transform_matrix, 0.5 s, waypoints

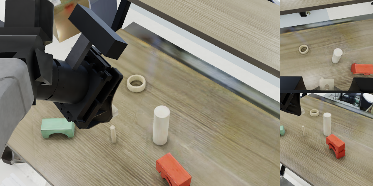R 219 92 135, 71 -15 -69, -21 -98 -1, 26. Camera -18 -200 621, 49 42 -76, 65 -76 0
matrix: 0.672 -0.211 0.710 0.219 -0.151 -0.977 -0.147 0.092 0.725 -0.009 -0.688 0.135; gripper: 0.026

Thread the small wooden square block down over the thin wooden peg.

matrix: 0.706 -0.123 0.698 0.207 -0.074 -0.992 -0.100 0.092 0.704 0.019 -0.709 0.099; gripper: 0.015
